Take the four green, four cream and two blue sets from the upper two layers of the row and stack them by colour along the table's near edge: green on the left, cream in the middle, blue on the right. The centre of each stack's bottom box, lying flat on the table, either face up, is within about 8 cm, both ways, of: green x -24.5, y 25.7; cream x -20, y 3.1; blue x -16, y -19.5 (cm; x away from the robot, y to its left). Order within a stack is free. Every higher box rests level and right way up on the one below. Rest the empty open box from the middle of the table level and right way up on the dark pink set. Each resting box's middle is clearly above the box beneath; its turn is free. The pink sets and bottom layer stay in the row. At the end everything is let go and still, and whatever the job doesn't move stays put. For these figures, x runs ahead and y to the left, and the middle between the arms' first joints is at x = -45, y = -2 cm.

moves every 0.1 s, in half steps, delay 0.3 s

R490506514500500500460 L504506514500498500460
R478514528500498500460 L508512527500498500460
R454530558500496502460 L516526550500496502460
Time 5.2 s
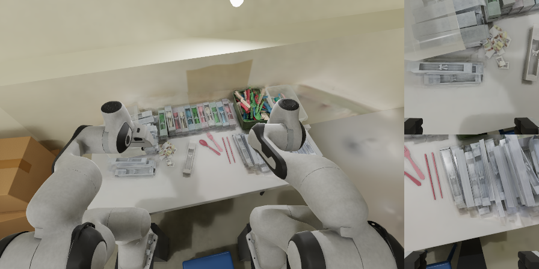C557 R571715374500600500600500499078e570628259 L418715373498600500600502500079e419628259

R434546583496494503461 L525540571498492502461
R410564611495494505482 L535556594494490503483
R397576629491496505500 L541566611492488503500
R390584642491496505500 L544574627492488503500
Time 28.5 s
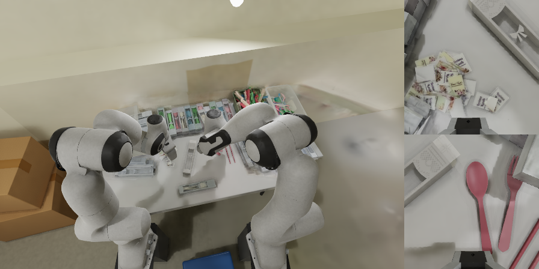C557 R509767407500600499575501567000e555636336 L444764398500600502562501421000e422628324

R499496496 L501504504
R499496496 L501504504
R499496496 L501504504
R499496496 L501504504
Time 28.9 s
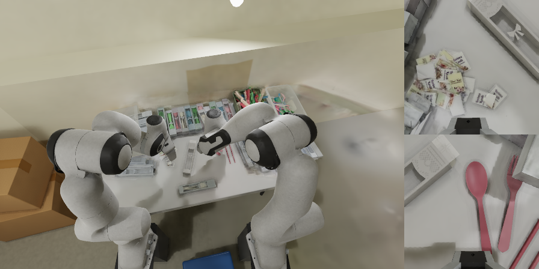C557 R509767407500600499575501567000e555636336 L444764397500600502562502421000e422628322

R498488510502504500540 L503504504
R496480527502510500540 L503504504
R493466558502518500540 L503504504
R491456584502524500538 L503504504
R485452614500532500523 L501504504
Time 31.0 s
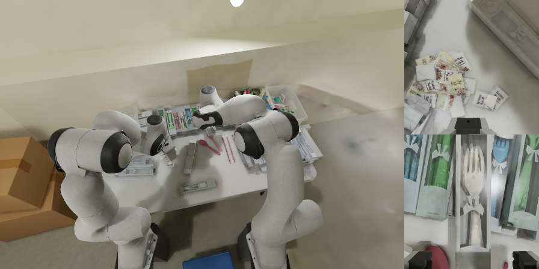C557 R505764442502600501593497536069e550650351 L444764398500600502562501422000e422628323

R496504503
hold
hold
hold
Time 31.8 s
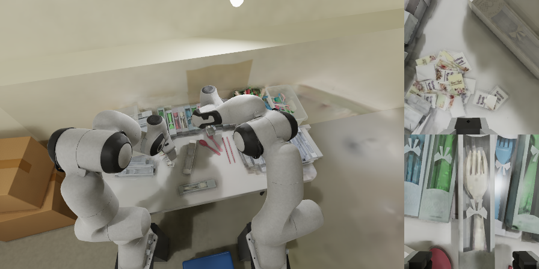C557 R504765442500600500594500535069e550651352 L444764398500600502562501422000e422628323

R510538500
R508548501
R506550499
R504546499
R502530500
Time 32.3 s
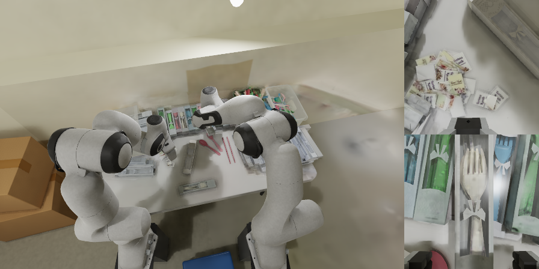C557 R505768443500600500594500535069e550653353 L444764398500600502562501422000e422628323

R500514502
R501502504
R501498504
hold
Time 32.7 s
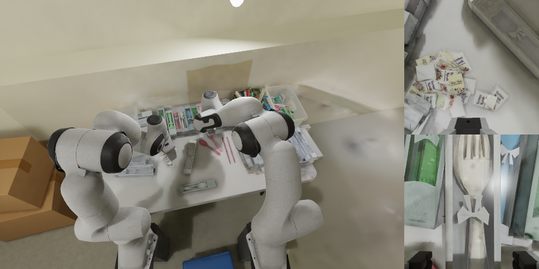C557 R506774442500600499594501535069e549655355 L444764398500600502562501422000e422628323

hold
hold
hold
R502500500502500498460
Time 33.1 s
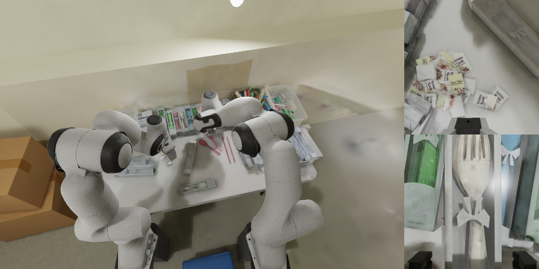C557 R506774443499600500594501535069e549656355 L444764398500600502562501422000e422628323

R502500500502500498460
R500500500502500498460
R500498500502500498463
R500498500500500498463
R502498500500500498463
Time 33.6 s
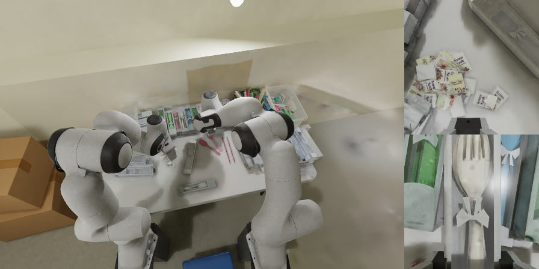C557 R506774443500600500594500535037e549656355 L444764398500600502562501422000e422628323

R504480497 L497498519500494500500
R505462493 L494498537498488500500
R506426475500496498490 L490496578498478498500
R509396454500492498490 L487500611496470499500
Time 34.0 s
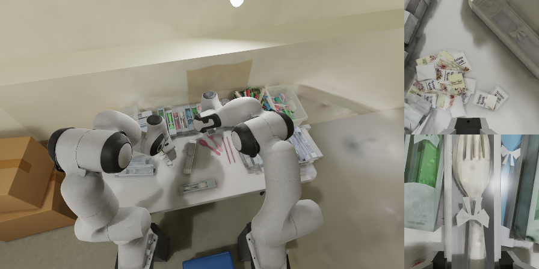C557 R505774443500600500594500535037e549655355 L444764398500600502562501422000e422628324

R506404398498476498490 L490506647493458497500
R505426347498460498490 L496518671489452494500
R503458307496446499490 L512528684489446492500
R504480291498440498490 L527534690488440490500
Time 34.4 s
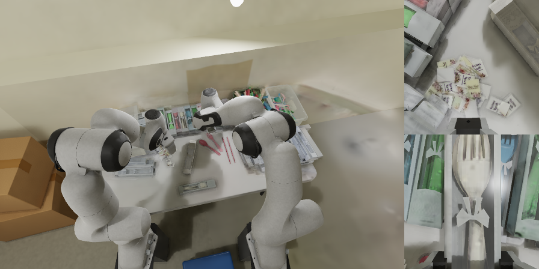C557 R505767443500600502593500537037e550652352 L441761407499600504571503430000e421629326

R508490290500432498490 L561538683488436488500
R513494296500428498490 L588538675488432488500
R515492307502422500490 L628536644490434487500
R518492317502420500490 L656534618492436487500
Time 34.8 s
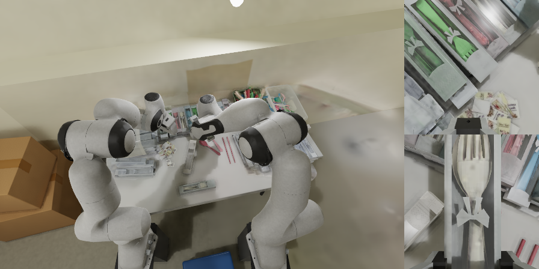C557 R502761420500600500580500560037e552640340 L439759432500600503588501453000e420637339

R520492331502418500490 L677534582492442487500
R522494341502416498490 L685532556492446489500
R519496351502418500490 L676530540492452489500
R519498359502420500490 L665530533495456491500
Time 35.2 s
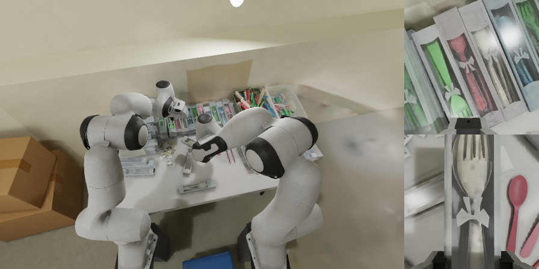C557 R499762393500600499550501586037e554632328 L454762451504600502599496486000e426649352

R519502374502430500490 L632542528495466491500
R521504387502438500490 L605556524493472493500
R523522413502454500490 L566562520493482493500
R522540436500468500490 L539564516493488495500
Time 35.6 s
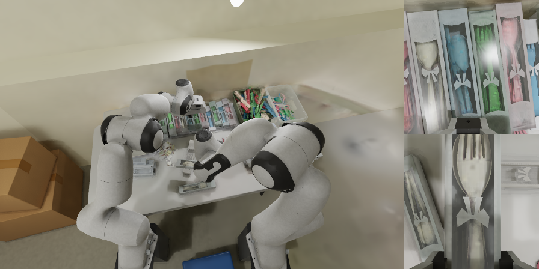C557 R498763372500600500508500600037e554627318 L479764456507600504599493510000e437658356

R520558460500482500490 L524548512493494495500
R517572477500490500490 L518532509495496495500
R512574486 L519518507495498495500
R508570487 L521512505497498494500
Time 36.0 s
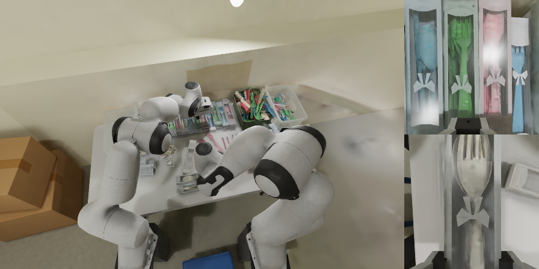C557 R499766360500600501484499599037e554626315 L488770458507600504598492519000e442665359

R502550490494502501490 L523510503497498494500
R499528494 L521512503495498495500
R496512499 L518512501495500495500
R498504500 L512512502
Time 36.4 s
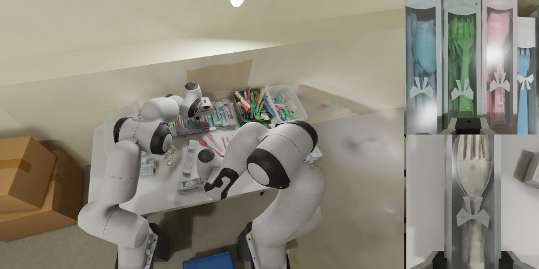C557 R501775358500600502480498598037e551629322 L488772459508600504598492520000e442667360

L507508503
R502504498
R503504495
R504504497 L496496499
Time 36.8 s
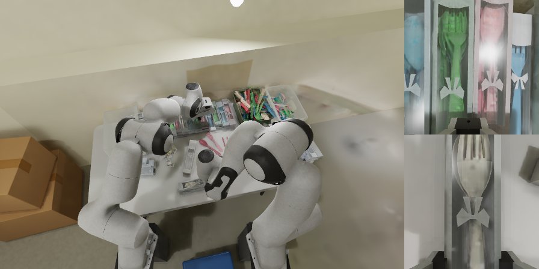C557 R500777358500600501479499598037e550631325 L491773459510599502597490522000e443668360

R504504497 L497496496
R504504497 L497496496
R502504500 L497498496
R502502500 L497498496
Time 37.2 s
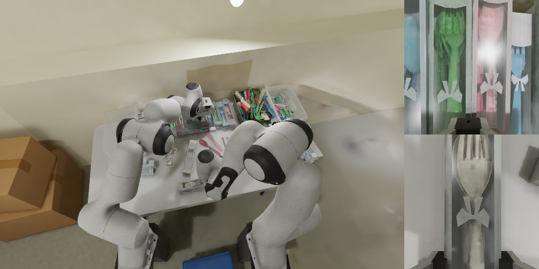C557 R500777358500600501480499598037e550631325 L491774460510599502597490521000e444669361

L497496496
L497496496
L497498496
L497498496
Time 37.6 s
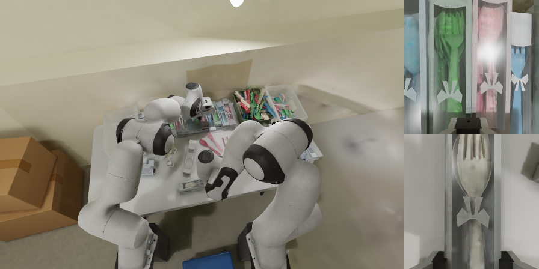C557 R501777358500600500481500598037e550631326 L491774460510599501597490521000e444669361

L497498496
L497498496
L497498496
L497498496
L497498496
L497498496
L499496496
L499496496
L500496498
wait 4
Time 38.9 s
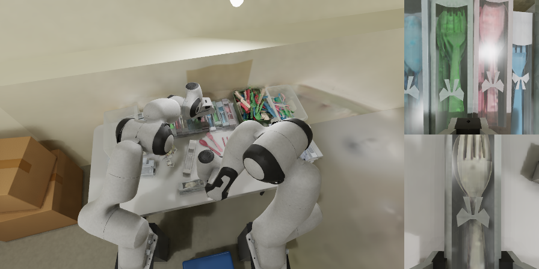C557 R500777358500600500481500598037e550631326 L490773459510599501597490521000e443669361

hold
L502510500
L504522499
L504532499
L506538501
L507536507
L510534511
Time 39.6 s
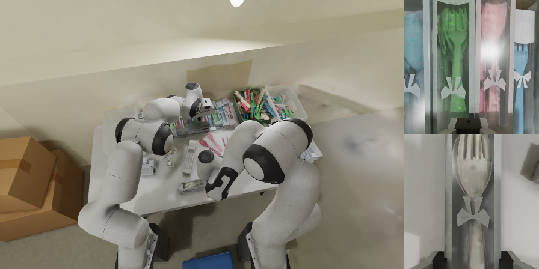C557 R500777358500600500481500598037e550631326 L490774458510600500597491521000e443669361

L510532513
L512530514
L512528514
L510528515
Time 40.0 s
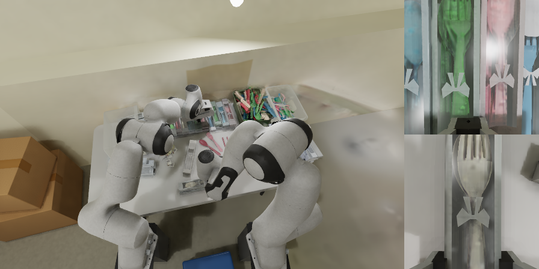C557 R500777358500600500481500598037e550631326 L490776457509600500597491521000e444669361

L512528514
L512528514
L507526505
L504526497
L500524488
L497522480
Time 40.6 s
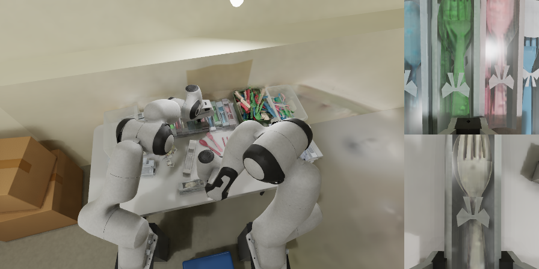C557 R500777358500600500481500598037e550631326 L490776457510600500597491521000e444669361

L497518480
L498516472
L497514466
L498512464
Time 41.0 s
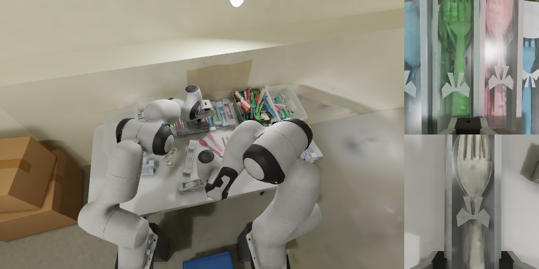C557 R500777358500600500481500598037e550631326 L490777458510599502597490521000e443669361

L498508460
L500508460
L500508462
L501508469
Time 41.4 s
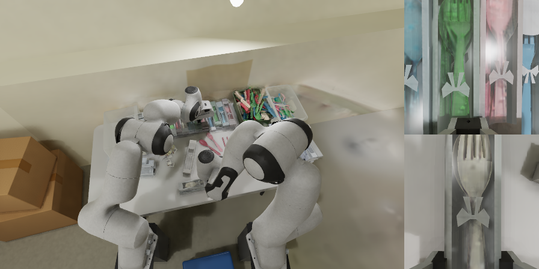C557 R501777358500600500481500598037e550631326 L490776456510599503597489521000e443667360

L500508476
L499506480
L500506484
L500500500500500500500
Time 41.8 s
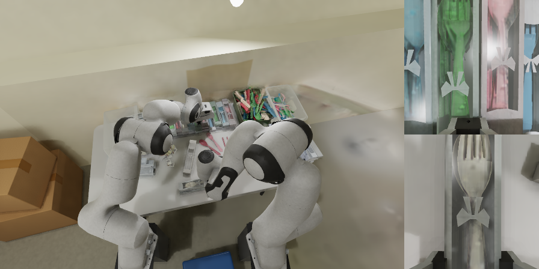C557 R501777358500600500481500598037e550631326 L490776453511599502597489520000e443665359

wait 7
R500504500 L500484500
R500508500 L500466500
R500508500 L501460480499500504500
R500510500 L500454458499500508500
R498510498500502500525 L499460431496500515540
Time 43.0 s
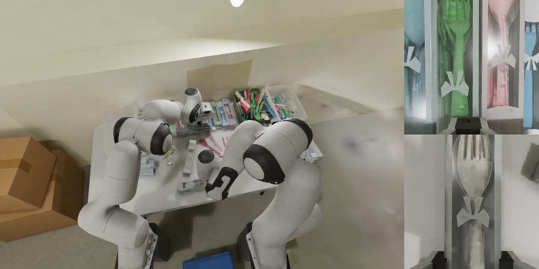C557 R501777358500600501480499598037e550631326 L490776453511599502597489520000e443664358

R496510499500504500525 L499468415497500519540
R493510497500504498524 L495476418497498521540
R493510495498504498506 L491480427499498520531
R491488495 L489496453501498518516
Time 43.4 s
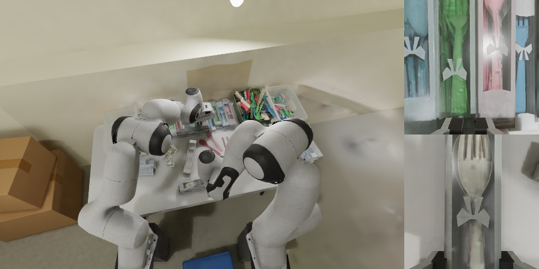C557 R501778358500600501479499598056e550631326 L491773446509600500598491519031e444660355

R493468497 L486510476502498514507
R496434501 L485526494504498510500
R501406504 L486536504505496509500
R509398507 L490542514507498507500
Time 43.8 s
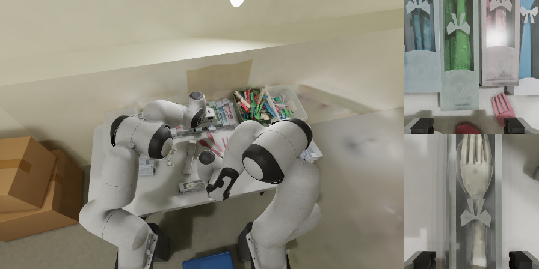C557 R501778357500600501480499598063e550631325 L492773437504600498598497519060e445655351

R519402505505498495500 L495548521507498507500
R524432498505498495500 L497538533507498507500
R525460492 L496526541505498507500
R523480490 L499512543507498507500
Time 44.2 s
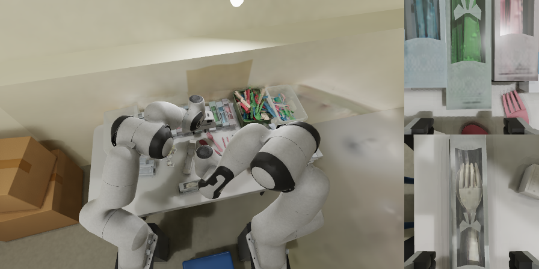C557 R497768358498600499482501598062e553627318 L490777436503600497598498519060e446656352

R519492491 L500504538507500507500
R515494494 L503502530505500505500
R512492496 L502504526505500505500
R508490499 L502506524503500506500
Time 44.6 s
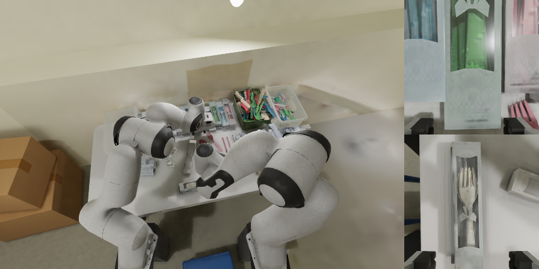C557 R499763358500600502482498598062e555624309 L489780437502600498598498520060e446658353

R504492499 L501506522503500506500
R502494500 L501506520503498506500
L500506514
L501502506
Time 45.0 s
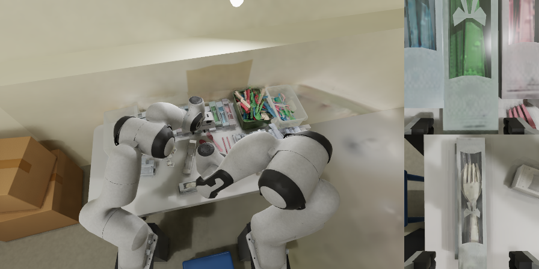C557 R500762358500600500481500598062e556624307 L489780439502600499598498519060e446659354

hold
hold
L501496496
L499496496
